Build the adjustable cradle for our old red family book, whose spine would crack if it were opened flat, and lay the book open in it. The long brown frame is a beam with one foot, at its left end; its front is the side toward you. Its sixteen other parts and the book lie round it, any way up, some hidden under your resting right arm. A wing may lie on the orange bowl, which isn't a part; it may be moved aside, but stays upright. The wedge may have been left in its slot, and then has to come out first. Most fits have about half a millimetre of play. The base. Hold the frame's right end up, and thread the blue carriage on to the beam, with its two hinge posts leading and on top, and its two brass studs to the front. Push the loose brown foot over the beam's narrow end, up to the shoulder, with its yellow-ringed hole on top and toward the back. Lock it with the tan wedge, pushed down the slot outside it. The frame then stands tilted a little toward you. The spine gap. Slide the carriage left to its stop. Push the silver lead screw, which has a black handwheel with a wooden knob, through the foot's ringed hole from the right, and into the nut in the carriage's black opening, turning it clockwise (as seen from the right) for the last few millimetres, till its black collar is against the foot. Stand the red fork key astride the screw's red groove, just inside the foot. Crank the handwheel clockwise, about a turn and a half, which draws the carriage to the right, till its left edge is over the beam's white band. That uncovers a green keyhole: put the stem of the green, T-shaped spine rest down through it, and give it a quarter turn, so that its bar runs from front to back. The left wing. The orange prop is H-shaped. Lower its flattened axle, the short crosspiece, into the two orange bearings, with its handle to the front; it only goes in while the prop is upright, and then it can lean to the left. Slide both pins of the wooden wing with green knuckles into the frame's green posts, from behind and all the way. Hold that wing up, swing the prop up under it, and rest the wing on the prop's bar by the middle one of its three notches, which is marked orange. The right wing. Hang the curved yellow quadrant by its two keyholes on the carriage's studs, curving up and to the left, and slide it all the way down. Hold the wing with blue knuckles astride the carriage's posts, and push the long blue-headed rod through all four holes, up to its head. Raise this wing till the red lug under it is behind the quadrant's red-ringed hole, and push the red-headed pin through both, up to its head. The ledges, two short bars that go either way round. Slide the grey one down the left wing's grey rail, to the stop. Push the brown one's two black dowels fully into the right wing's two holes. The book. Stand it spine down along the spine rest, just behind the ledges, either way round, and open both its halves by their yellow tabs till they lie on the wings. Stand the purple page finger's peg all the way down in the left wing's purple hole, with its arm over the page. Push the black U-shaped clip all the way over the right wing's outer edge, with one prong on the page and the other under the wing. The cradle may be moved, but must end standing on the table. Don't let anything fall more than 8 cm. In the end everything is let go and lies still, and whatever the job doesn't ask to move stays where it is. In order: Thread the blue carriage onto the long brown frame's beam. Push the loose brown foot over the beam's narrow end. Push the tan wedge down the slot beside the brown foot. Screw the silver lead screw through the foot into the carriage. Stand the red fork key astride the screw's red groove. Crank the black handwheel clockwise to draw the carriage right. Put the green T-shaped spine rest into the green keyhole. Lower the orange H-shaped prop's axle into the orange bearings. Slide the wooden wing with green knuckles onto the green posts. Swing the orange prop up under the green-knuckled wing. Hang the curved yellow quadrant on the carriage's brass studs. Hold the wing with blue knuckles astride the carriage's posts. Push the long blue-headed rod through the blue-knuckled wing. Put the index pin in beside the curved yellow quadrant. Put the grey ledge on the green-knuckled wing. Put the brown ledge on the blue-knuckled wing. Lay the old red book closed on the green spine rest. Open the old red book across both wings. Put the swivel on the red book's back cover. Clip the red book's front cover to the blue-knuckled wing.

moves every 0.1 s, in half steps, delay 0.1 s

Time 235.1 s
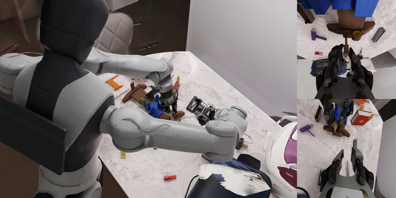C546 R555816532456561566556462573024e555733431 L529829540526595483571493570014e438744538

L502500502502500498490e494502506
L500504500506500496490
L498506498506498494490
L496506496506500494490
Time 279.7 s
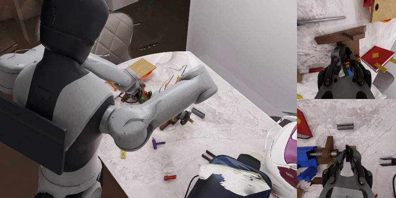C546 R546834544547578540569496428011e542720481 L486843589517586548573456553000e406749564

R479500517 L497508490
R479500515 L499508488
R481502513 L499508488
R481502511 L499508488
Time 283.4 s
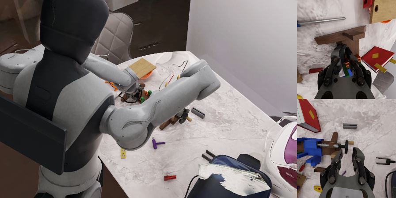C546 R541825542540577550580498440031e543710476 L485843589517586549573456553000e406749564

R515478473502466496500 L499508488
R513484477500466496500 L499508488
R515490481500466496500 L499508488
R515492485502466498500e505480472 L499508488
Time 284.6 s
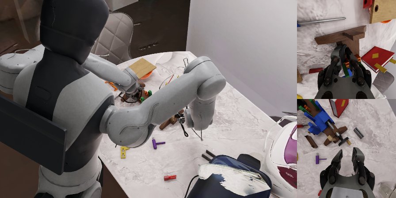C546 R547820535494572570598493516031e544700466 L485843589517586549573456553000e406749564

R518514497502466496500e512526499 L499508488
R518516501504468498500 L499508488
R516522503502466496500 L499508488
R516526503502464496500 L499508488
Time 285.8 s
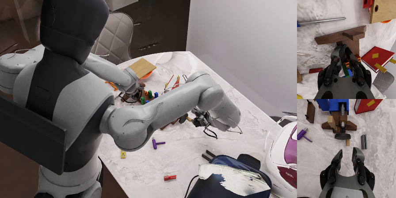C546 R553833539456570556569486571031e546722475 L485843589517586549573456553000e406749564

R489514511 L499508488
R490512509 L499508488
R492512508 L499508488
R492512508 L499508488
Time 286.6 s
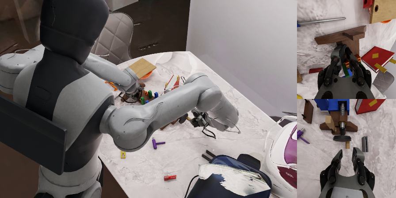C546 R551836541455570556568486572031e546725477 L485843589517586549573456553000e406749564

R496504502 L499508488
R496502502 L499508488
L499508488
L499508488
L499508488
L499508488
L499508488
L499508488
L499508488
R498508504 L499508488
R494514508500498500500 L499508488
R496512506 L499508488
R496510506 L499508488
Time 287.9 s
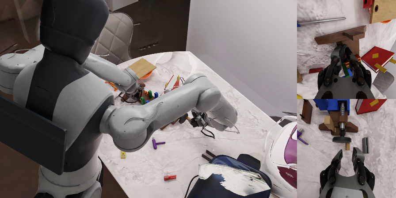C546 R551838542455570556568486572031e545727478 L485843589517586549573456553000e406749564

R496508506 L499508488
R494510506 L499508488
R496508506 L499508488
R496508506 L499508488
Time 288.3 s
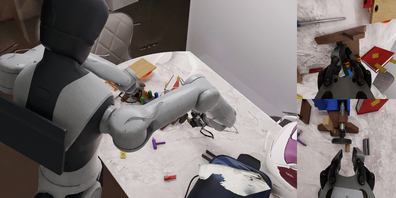C546 R550839543455570556568486572031e545729479 L485843589517586549573456553000e406749564

R496508506 L499508488
R498506502 L499508488
L499508488
L499508488
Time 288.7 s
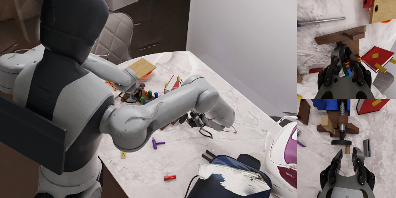C546 R549840544455570556568486572031e544730479 L485843589517586549573456553000e406749564

L499508488
L499508488
L499508488
L499508488
L499508488
L499508488
L499508488
L499508488
L499508488
L499508488
R500500500500500500468 L499508488
R500500500500500500468 L499508488
R500500500500500500482 L499508488
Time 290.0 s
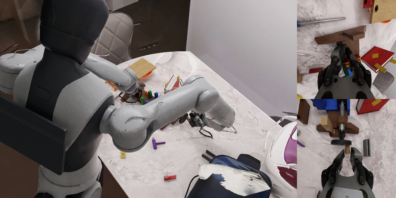C546 R549840544455570556568486572016e544730479 L485843589517586549573456553000e406749564

R500500500500500500486 L499508488
R500500500500500500486 L499508488
R500500500500500500486 L499508488
L499508488
L499508488
L499508488
L499508488
L499508488
L499508488
L499508488
L499508488
L499508488
L499508488
L499508488
L499508488
L499508488
R492508498 L499508488
R486516497 L499508488
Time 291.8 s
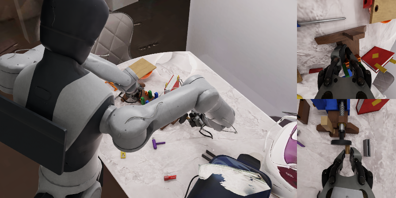C546 R549841544455570556568486572014e544730479 L485843589517586549573456553000e406749564

R482518493 L499508488
R482514491 L499508488
R482508491 L499508488
R477506487 L499508488
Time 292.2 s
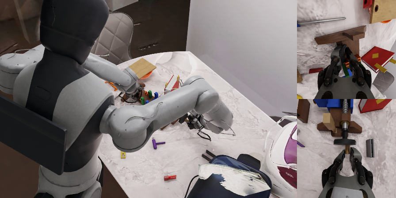C546 R547843543456570556568485572014e544731479 L485843589517586549573456553000e406749564

R475502485 L499508488
R475498487 L499508488
R477492489 L499508488
R477488489 L499508488
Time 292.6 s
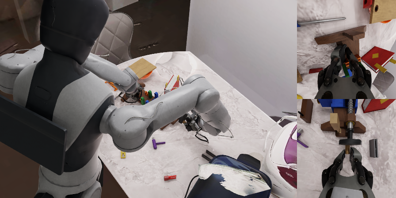C546 R544843540456570556568485572014e545728479 L485843589517586549573456553000e406749564

R480484491 L499508488
R482480495 L499508488
R486486499e507488488 L499508488
R490486501e507490488 L499508488
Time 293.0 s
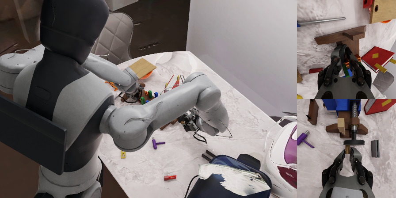C546 R542841538456571555568486572014e545725478 L485843589517586549573456553000e406749564

R490482503 L499508488
R492480502 L499508488
R496482504 L499508488
R500482504 L499508488
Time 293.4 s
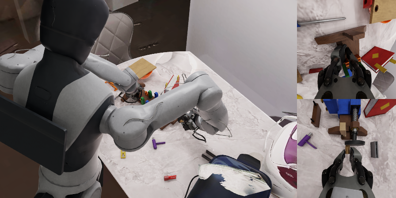C546 R541839538455570555568486572014e546723476 L485843589517586549573456553000e406749564

R500484504 L499508488
R500490504 L499508488
R500494504 L499508488
R500494504 L499508488
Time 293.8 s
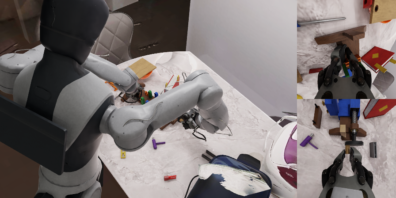C546 R541837538455570555567486573014e546721476 L485843589517586549573456553000e406749564

R500494504 L499508488
R500496502 L499508488
R502496502 L499508488
R500496502 L499508488
R500496502 L499508488
R500496502 L499508488
R500496502 L499508488
R502496502 L499508488
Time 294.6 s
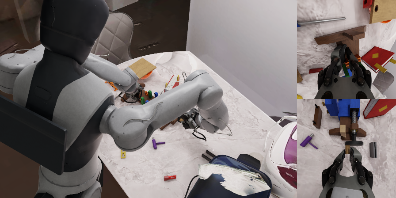C546 R541837538455570555567486573014e546721476 L485843589517586549573456553000e406749564

R502498502 L499508488
L499508488
L499508488
L499508488
R500492508 L499508488
R499488514 L499508488
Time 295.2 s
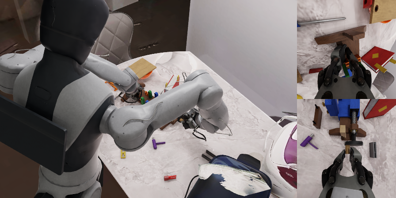C546 R541837538455570555568486572014e546721476 L485843589517586549573456553000e406749564

R503482518 L499508488
R505480520 L499508488
R509482522 L499508488
R513486523 L499508488
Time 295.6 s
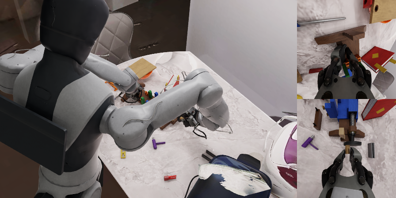C546 R541834540454570555568487573014e545720476 L485843589517586549573456553000e406749564

R515490525 L499508488
R515496523 L499508488
R513504519 L499508488
R513510517 L499508488
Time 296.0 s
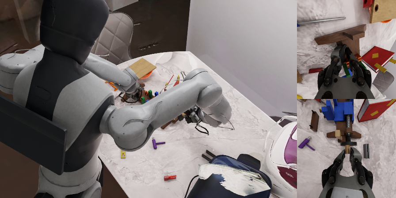C546 R544832544454569556568486572014e545720477 L485843589517586549573456553000e406749564

R511518513 L499508488
R509524510 L499508486
R504524502 L499506486
R502530498 L499506486
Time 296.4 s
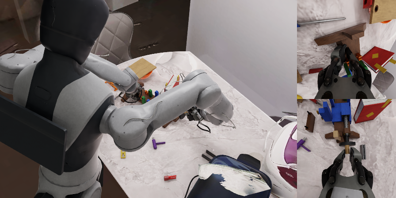C546 R546832547454568557568485572014e545723478 L485843590517586549573456553000e406749564

R502534496 L499508486
R502538498494500498490 L501508486
R502544498494500498490 L501508486
R500550500 L499508486
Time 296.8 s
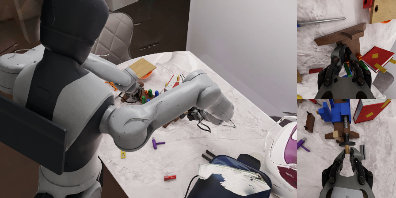C546 R546832548454568557568486572014e545724478 L485843589517586549573456553000e406749564

R500552500 L499506486
R500552500e500542504 L501506486
R500552500e500542504 L501508486
R500552500 L501508486
R500552498494500496490 L501508486
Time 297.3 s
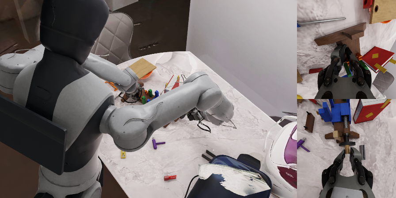C546 R546832548454568557568485572014e545724477 L485843589517586549573456553000e406749564

R500552498494500496490 L501508486
R500552498494500496490 L501508486
R500552498494500496490 L501508486
R500552500494500496490 L501508486
R500552500494500496490 L499508486
R500552500494500496490 L499508486
R500552498494500496490 L501508486
R500552498494500496490 L501508486
R500552500494500496490 L501508486
R500500500500500500490 L500500500500500500500
hold
R500492496
R500494496
R502496500e500496500
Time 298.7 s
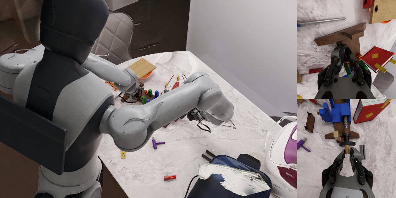C546 R546832547454568557568485572014e546724476 L485843589517586549573456553000e406749564

hold
hold
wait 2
R504500506498496498490
R507502510498490498490
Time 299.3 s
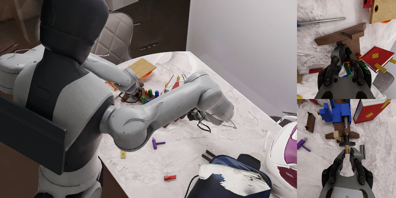C546 R546832547454568557568486572014e546724477 L485843589517586549573456553000e406749564

R507504512498488496490
R505506512496488496490
R500506506498492498490
R498506502
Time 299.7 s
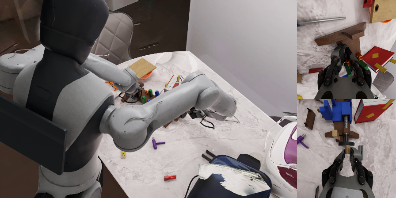C546 R548832549451570552562486577014e544726479 L485843589517586548573456553000e406749564

R494504498
R496504498
R496504498
R494504498
R494504498
R496504498
R496504498
R494504498
R494504498
R496504498
R494504498
R500508506
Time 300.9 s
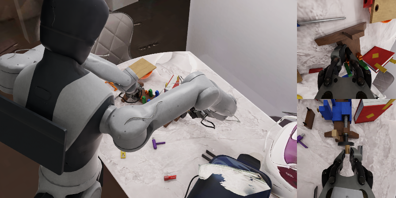C546 R548832550451570552562486577014e544727480 L485843589517586548573456553000e406749564

R507510514
R507514516
R505516512
R501518510
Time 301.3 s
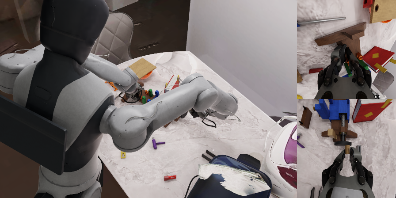C546 R550833552451570552561486578014e543730481 L485843589517586549573456553000e406749564

R498520508498498500490
R496522506
R496524502
R492524498
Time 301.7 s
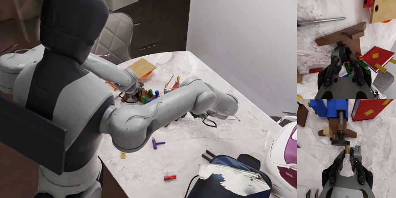C546 R551836554451570551561486578014e542735482 L485843589517586549573456553000e406749564

R492524496
R492518496
R490516495
R490514495
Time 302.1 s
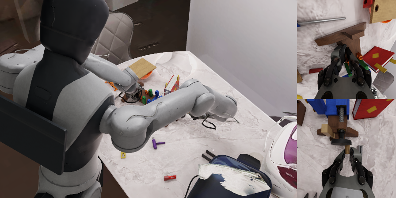C546 R550839553451570551561486578014e542738482 L485843589517586549573456553000e406749564

R490516493
R487516491
R485516491
R488512493
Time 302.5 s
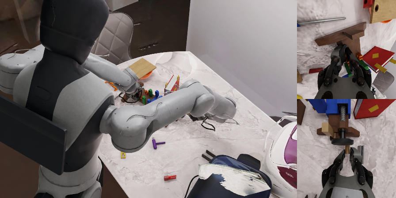C546 R549841553451570551561486578014e541738482 L485843589517586549573456553000e406749564

R492508494
R492506496
R492506496
R494506496
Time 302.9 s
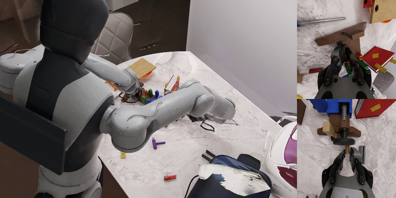C546 R549841552451570551561486578014e541738482 L485843589517586549573456553000e406749564

R494506496
R494506498
R494506498
R494506496
R494506496
R494504496
R494504496
R494506498
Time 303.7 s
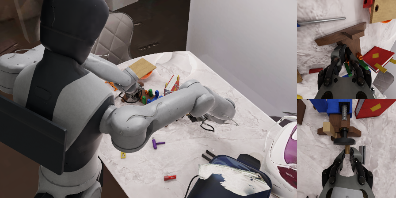C546 R549842552451570551561486578014e541738482 L485843589517586549573456553000e406749564

R494504498
R494504498
R498500498500500500518 L500498500
R502496500500500500518 L500496498
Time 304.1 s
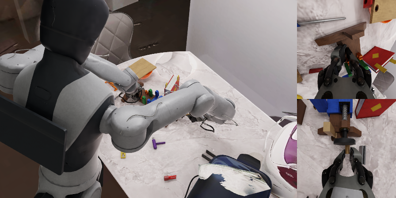C546 R549842552451570551561486578015e542738482 L485843589517586549573456553000e406749564

R502496500500500500515 L500496498
hold
R500502496 L502496502
R498504496 L502496502
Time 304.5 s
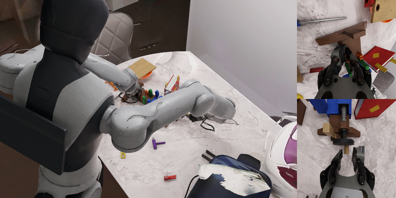C546 R549841553451570551561486578031e542738482 L485843589517586548573456553000e406749564

R498504496 L502496502
R498504496 L502496502
R498504496 L502496502
R498504496 L502496502
R498504496
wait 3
R511484485 L500484500
R521468473 L500468500
R509446449495492488500 L498440492
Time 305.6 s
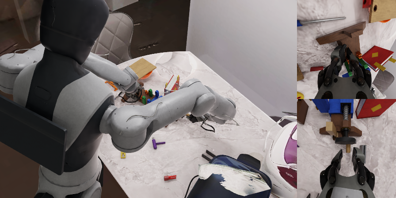C546 R550840550450570551561486578031e542734481 L485841589517586548573456553000e405747564

R486438429491486476500 L495422482
R474442431491484476500 L497422476
R471456437493484478500e500404466 L495432476e477478513
R475472447493488482500e498430468 L493444480e480482509
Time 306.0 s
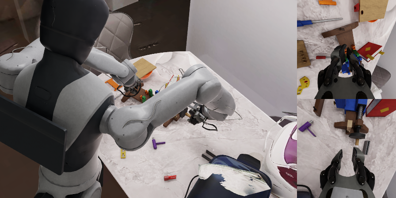C546 R547831536458581541550483585031e544715477 L484827585517586549573456553000e402741567

R473476449493488482500 L497470490
R473484439493486478500 L500490500
R473486447493488482500
R473492445491488482500
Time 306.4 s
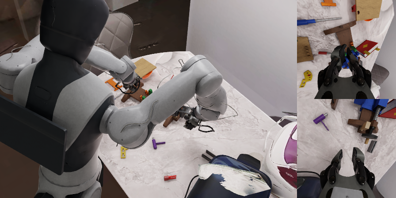C546 R542828525466588533539481590031e542702472 L483821583517586548573456552000e400739569

R473496439491484478500
R473498443491486482500e485464489 Le506482502
R475498443491486480500e485468489 Le508480502
R473500441493486478500
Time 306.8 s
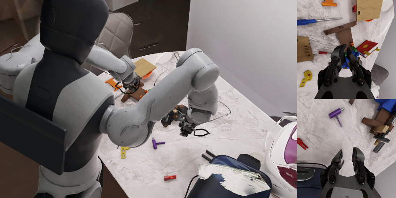C546 R537828513477594525527482595031e538694471 L483821583517586548572456553000e400738569

R473500445491488482500
R473502443491488482500 L500504498
R475504439491484478500 L500502498
R473506441489486483500 L500502498
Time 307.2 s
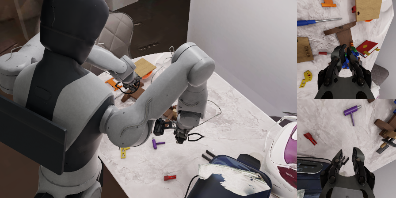C546 R532828502489598518515484597031e534689472 L483821583517586549573456553000e401736569

R475508443491486480500 Le506486500
R475512437491484478500 Le508484500
R471514437489486483500e489508525
R469520440489488483500e494522530
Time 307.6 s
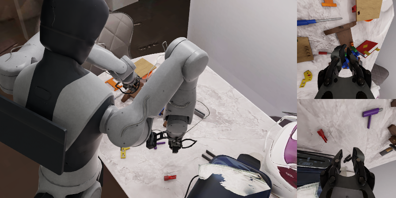C546 R528830490502599512503488599031e529688478 L483821583517586549573456553000e402735569

R467528440491486482500
R467530438489484485500
R471530443489488487500
R476528455491490488500
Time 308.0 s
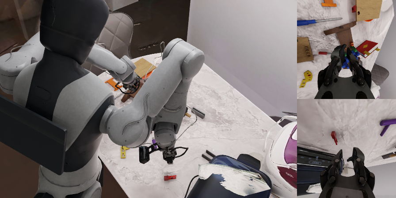C546 R523835479515599507493493600031e528695485 L483821583517586549573456553000e402734569

R478526461491490490500
R482522469494492492500 Le506486500
R487518475496494494500 Le506486500
R491512480496496496500 L500498504
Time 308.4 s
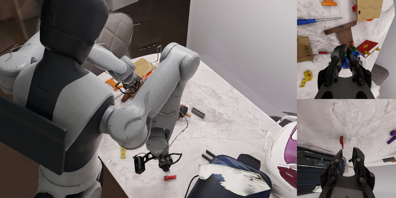C546 R520840473522597505488498599031e526704492 L483821583517586548573456553000e402734569

R491512486
R493512490498498498500
R497512490498496496500
R500512492
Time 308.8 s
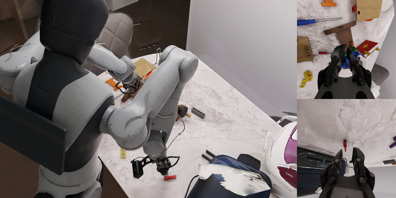C546 R519842470524597503486500599031e525709495 L483821583517586548573456553000e403733569

R498512494498498498500
R500510494
R500506498
hold
